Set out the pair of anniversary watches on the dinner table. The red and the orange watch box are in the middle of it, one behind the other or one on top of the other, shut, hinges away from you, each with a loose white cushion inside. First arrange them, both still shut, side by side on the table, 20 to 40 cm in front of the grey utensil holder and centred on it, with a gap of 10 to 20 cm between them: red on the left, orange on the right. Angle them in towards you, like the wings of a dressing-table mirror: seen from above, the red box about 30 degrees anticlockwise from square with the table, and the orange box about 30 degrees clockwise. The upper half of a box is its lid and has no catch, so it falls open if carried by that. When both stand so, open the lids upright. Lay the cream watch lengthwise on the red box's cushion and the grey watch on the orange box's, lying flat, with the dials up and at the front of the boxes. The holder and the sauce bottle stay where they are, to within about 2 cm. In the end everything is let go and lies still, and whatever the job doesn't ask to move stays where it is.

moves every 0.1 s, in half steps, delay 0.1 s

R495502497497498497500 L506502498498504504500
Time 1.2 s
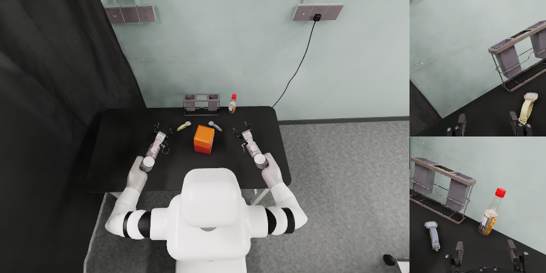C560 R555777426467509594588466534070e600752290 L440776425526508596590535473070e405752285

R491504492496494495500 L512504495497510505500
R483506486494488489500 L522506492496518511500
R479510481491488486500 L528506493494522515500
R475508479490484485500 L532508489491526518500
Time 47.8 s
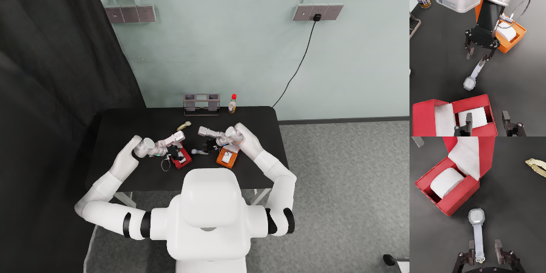C560 R500791397439578513520500598033e590736327 L469771377557578526541500409048e385726297

R535456531501514504516 L528524521498508504508
R543446540503516503511 L535528523498510504506
R527464527503510503500 L524516517500506503500
R528466528503510503500 L524518517500506503500
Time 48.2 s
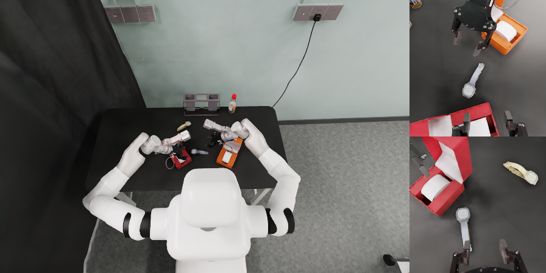C560 R507783403439577519529500596048e594733327 L475776380557579522536500407056e389729303

R538462534501514502500 L528524521498508504500
R548454543503516503500 L535530523498510504500
R531468529503510503500 L522516518
R537476529501512502500 L524520517498506504500
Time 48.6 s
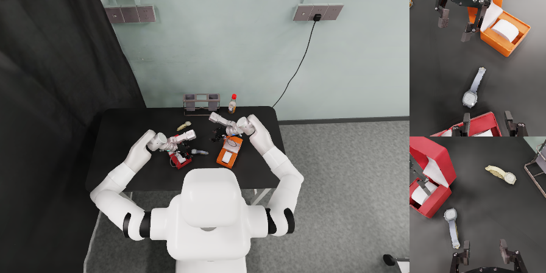C560 R513776409439575525536499593048e596731327 L480781384556581519531500405056e394730309

R546474537500516503500 L530528524498508504500
R554468547503518503500 L536530525498508504500
R538478534503512503500 L524520519498506504500
R532490526501510502500 L521516516500506503500
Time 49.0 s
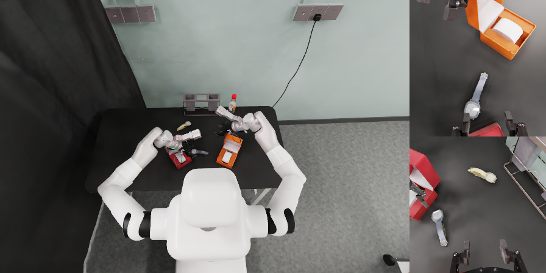C560 R521771416440574531545499589048e598730327 L485786388554583515526500404056e400732315

R533496525500510503500 L520516518500506503500
R533498525500510503500 L520516515
R528498521501508502500 L515512516500504503500
R521498516501508502500 L512512511
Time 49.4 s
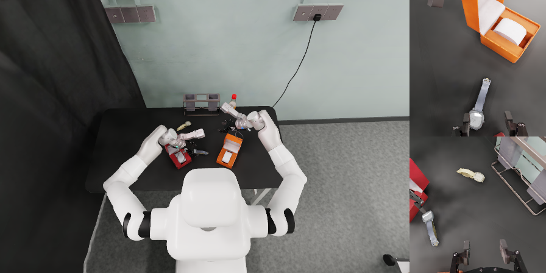C560 R526770420441573535550500587048e599729326 L489790391553584512523500403056e405732320

R519498513501506502500 L510508510500504503500
R517502512500506500500 L509508508
R517502512 L508506509
R516502510498504501500 L506506508
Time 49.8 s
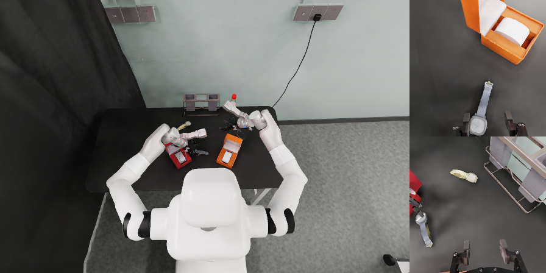C560 R529769423442572537553499585048e599729326 L491792392553584511521500402056e407732322

R514500511500504503500 L508506509500502503500
R509498508 L506504508
R505500503 L503500503
hold
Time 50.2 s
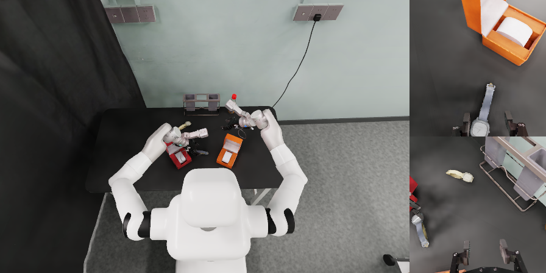C560 R531769425442572538555500584048e599729326 L492793393552585510520500402056e409732324

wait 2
L511512504
L524526507
L527532504
L520532499
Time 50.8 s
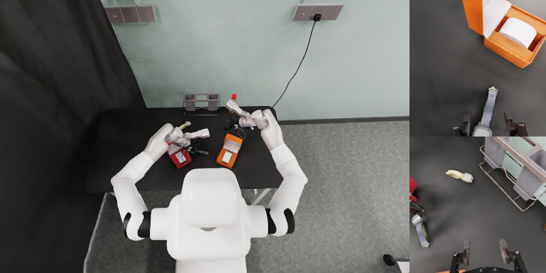C560 R531769425442572538555500584048e599729326 L495796395552585511520500402056e412733324

L513526500
L513522500
L507518499
L503518497
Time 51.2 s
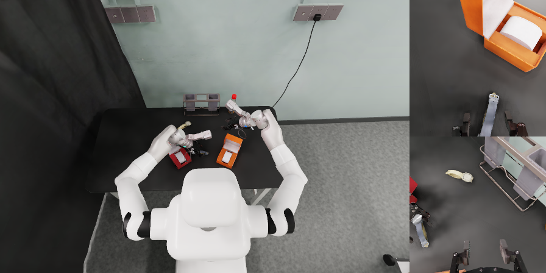C560 R531769425442572538555500584048e599729326 L497800395552585511520500402056e415734325

L500518500
L502518499
L502518499
L500512497500502500460
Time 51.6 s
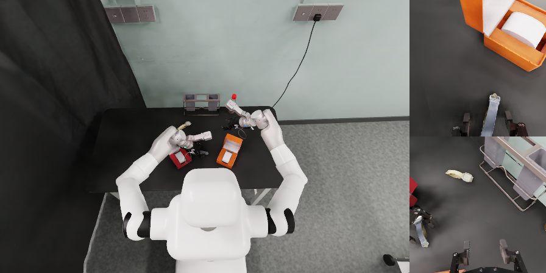C560 R532769425442572538555500584048e599729326 L497803395552585511520500402056e416735325

L500506497500502500460
L502502499499500498460
L500502500500500500474
L500502500500500500485
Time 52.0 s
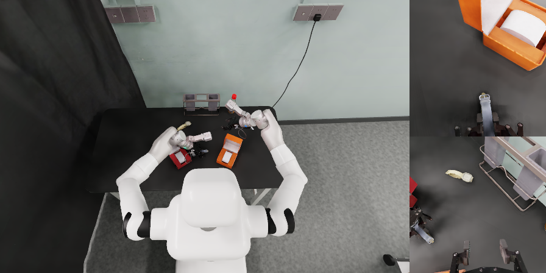C560 R532769425442572538555500584048e599729326 L498804395552585510519500402015e416736325

L500502500500500500485
L500502500500500500485
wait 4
R501498502 L507494496500494500490
R503498503 L516486495500488500490
R505496506500498497500 L530472489499480498490
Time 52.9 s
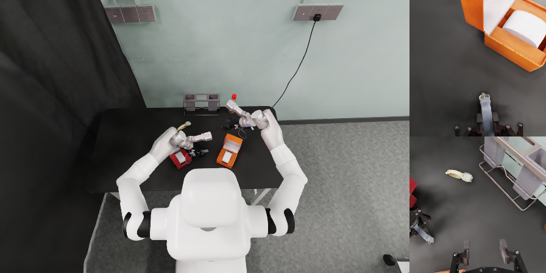C560 R532770425442572538555500583048e599729326 L498804395551585512522500403015e416736324

R506494508500496497500 L538460487500474497490
R508494509499494498500 L550454482500472497490
R508496509 L555456478500468497490
R509496511500496497500 L559456477500468497490
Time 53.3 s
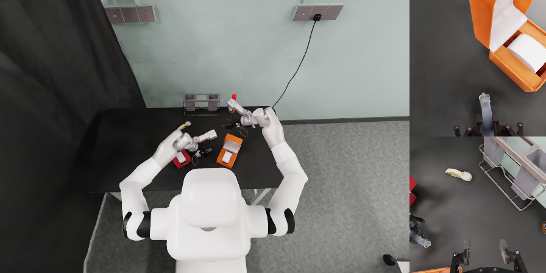C560 R534769426442572537553500585048e599727328 L505797393547585522542501409015e419741321

R508498509500494497500 L560460472499468496490
R506496511 L561464473499466496490
R506496511499496498500 L551470477501462502490e522484526
R506496511499494498500 L558472473501458504490e551506512
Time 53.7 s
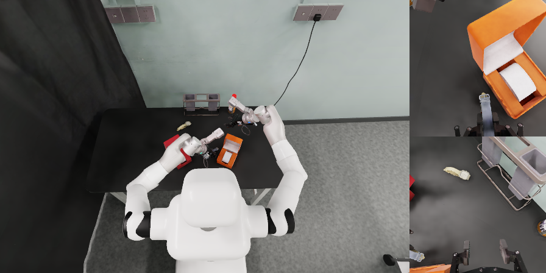C560 R536768429441573535551500586048e598724330 L515791389545584532559499420015e425745320

R509496511499494498500 L567476465498454504490e589534489
R508496509 L572482462498454504490e608542477
R506496508500496497500 L570488463496458501490e603538475
R502498506 L561492468496466501490e586524482
